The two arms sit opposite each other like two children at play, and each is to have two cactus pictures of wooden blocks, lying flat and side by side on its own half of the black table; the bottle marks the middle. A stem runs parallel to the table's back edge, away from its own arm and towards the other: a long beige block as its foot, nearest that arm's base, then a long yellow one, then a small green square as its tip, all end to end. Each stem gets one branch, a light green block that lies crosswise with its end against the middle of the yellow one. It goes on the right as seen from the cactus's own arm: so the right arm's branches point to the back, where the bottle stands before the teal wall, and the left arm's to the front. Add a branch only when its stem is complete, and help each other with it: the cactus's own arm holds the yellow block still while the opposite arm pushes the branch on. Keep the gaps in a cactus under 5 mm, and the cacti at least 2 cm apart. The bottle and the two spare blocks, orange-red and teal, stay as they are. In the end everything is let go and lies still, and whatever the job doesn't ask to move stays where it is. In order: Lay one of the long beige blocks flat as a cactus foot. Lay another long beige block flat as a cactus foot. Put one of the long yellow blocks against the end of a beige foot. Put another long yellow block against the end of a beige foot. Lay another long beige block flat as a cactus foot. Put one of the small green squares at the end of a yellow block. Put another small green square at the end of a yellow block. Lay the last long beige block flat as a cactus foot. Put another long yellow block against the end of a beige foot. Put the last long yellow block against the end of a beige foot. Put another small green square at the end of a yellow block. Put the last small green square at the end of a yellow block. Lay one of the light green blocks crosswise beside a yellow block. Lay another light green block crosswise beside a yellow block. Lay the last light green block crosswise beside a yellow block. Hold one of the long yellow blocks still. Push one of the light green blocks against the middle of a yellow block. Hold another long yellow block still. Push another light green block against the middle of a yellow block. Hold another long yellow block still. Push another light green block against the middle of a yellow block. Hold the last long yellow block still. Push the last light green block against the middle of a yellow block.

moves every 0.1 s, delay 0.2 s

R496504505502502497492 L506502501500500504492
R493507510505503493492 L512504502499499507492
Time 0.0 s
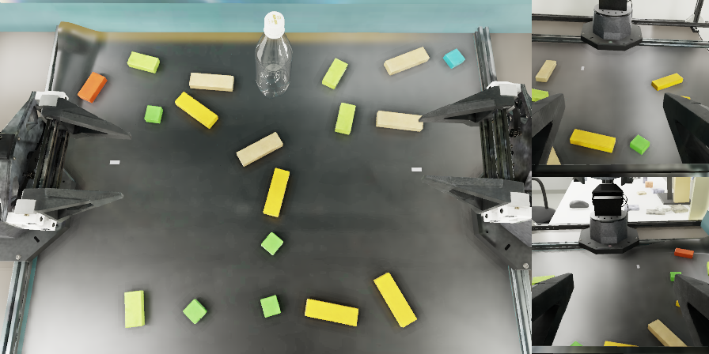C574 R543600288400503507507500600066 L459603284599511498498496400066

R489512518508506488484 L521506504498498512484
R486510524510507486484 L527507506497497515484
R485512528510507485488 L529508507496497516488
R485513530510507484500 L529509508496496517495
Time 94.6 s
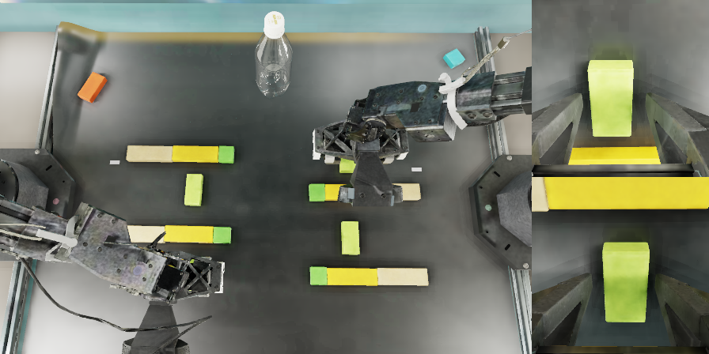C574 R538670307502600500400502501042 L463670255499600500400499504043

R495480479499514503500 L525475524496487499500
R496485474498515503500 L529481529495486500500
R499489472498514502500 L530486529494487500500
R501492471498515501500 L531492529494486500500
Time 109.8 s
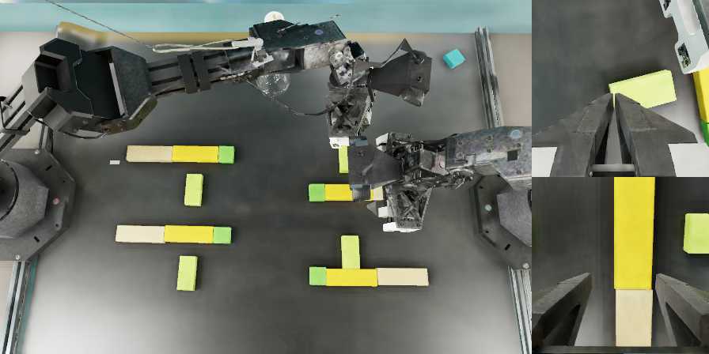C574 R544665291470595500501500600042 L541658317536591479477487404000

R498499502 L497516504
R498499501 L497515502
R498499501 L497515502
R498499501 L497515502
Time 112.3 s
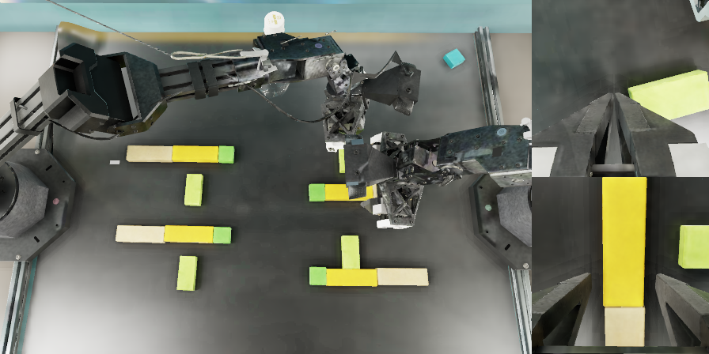C574 R542669291467594500500500600042 L541669319535592480477487404000

R505505499 L499503498
R505505499 L500502498
R504504500 L500502498
R502502500 L499501498
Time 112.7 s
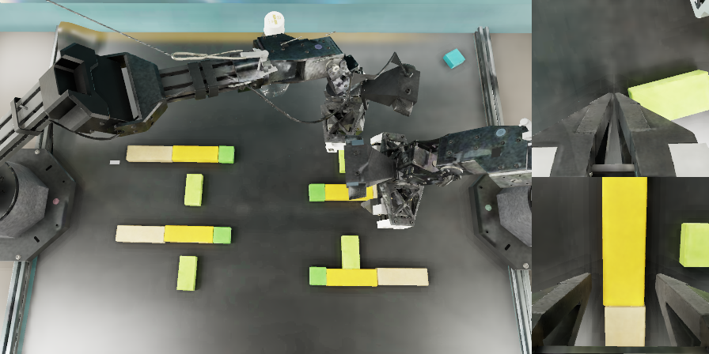C574 R543670291468595500500500600042 L541670319535592479477487404000

hold
hold
L501498499
L501498500
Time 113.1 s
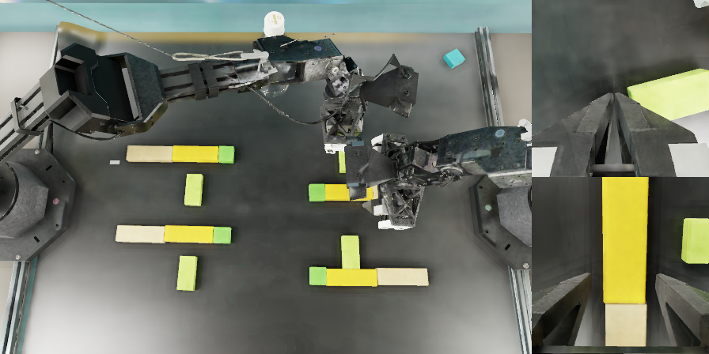C574 R543670291468595500500500600042 L540671318534592479477487404000

L501498500
L501498500
L501498500
R500500500500500500492 L501498499
R500500500500500500492 L501497498
R501500500500500500484 L501497495
R500500500500500500484 L500497494
R501500500500500500484 L500498488
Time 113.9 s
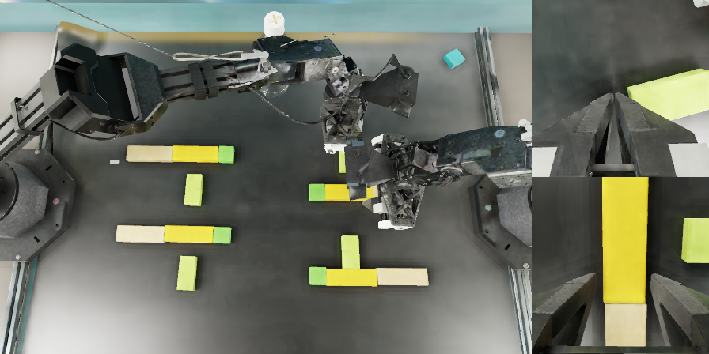C574 R543670291468595500501500600030 L540671318534592479477487404000

R502501500500500500484 L501496483
R502501500500500500492 L501495479
R501501500500500501492 L501494477
R501501500500500500492 L501495477
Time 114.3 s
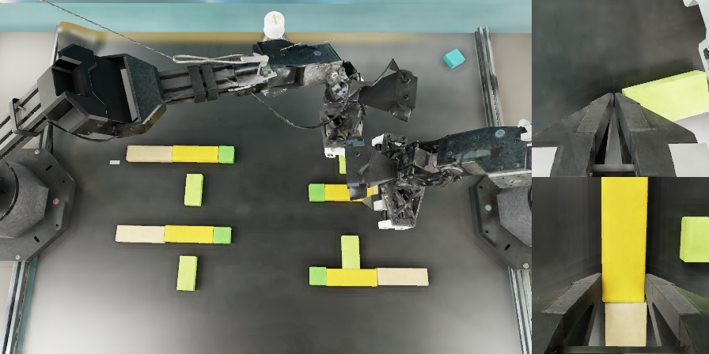C574 R543670291468595500501501600027 L540671315534592479478486403000

L501495479
L500495485
R502501500 L500494490
L500495490
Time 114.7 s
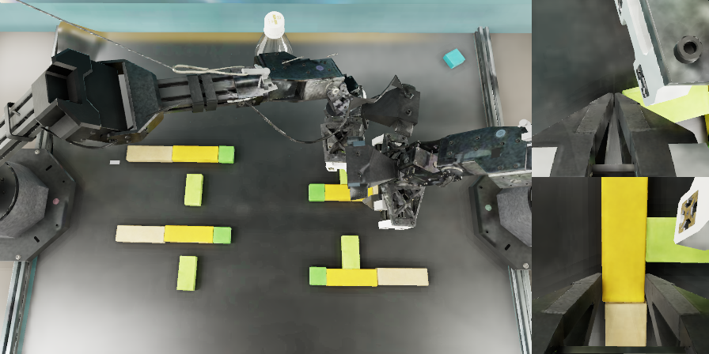C574 R543670291467595500501501600027 L540671311534592480478487403000

L501495490
L501494498
L501493505
L501492511
L502491513
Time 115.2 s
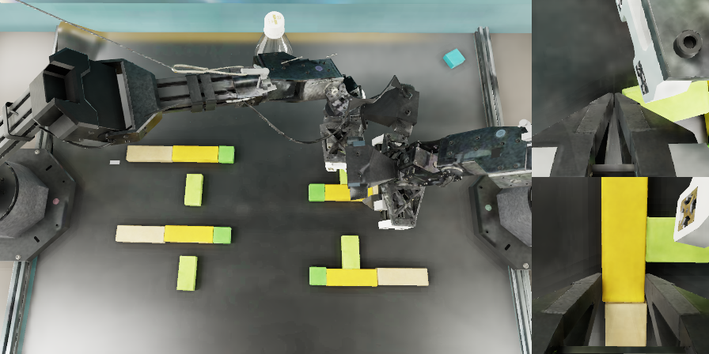C574 R543670291467595500501501600027 L540671311534592479478486403000

L501491514
L500493516
L500494516
L500495516
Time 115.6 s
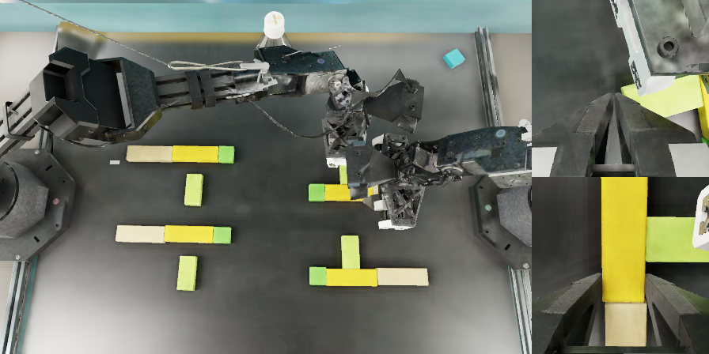C574 R543670291468595500501501600027 L541667312534592479476486404000

L499496515
L499497515
L499500513
L499502510
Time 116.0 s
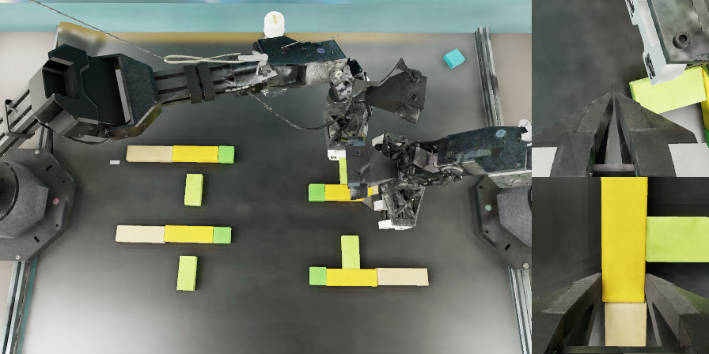C574 R543670291468595500501501600027 L541664314534591479476486404000

L499504509
L499504509
L499504509
L499505509
L499504508
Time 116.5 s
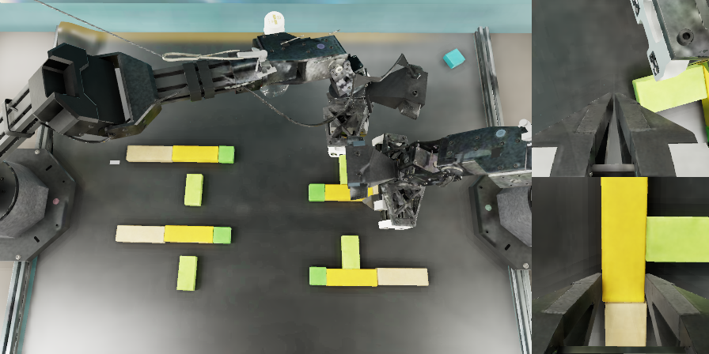C574 R543670291468595500501501600027 L541664315534591479476486404000

L500502505
L500501502
hold
hold
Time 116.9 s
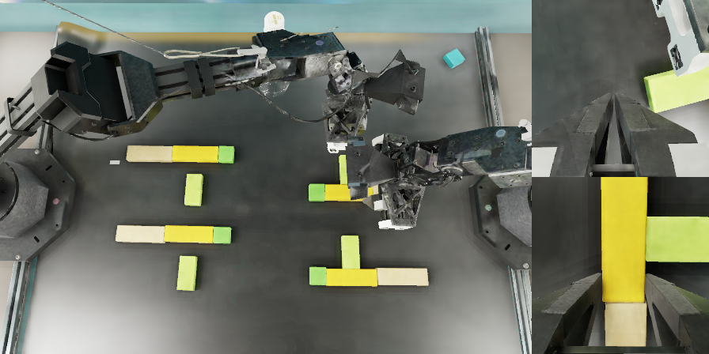C574 R543670291468595500501501600027 L540665317534592479477487404000

hold
R500500500500500500517 L500500499500500500540
R500500500500500500517 L500499500500500500540
R499491500500500501511 L500495499500500500533
R497482499 L500491500500500500514
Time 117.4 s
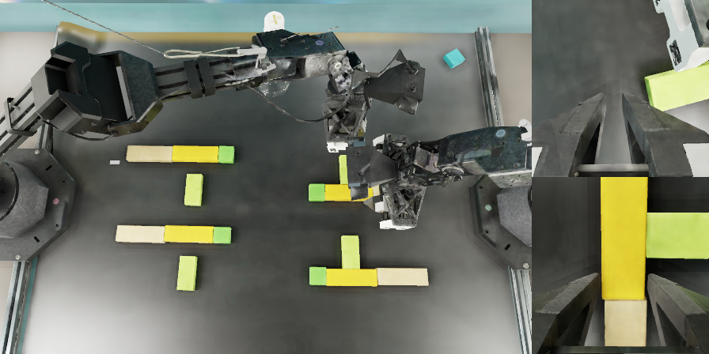C574 R544671291469595500501501600042 L540665317534592479477487404030

R487473495502501503500 L491488497500499500500
R475467490503502504500 L483487493501498501500
R463471483504501505500 L473484490502497500500
R457477480504500505500 L467483488502497499500
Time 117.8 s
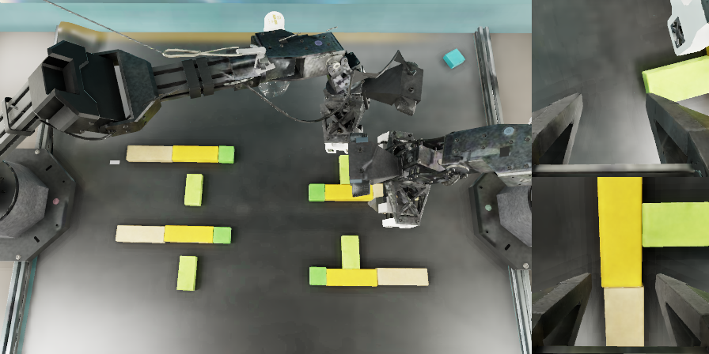C574 R544666291471596502505500600042 L537665316532592479478486403043

R455484479504499505500 L464486485502498499500
R467488485503499504500 L476490487
R467491485502499504500 L474492487502499500500
R461493485502501504500 L468495487502499501500
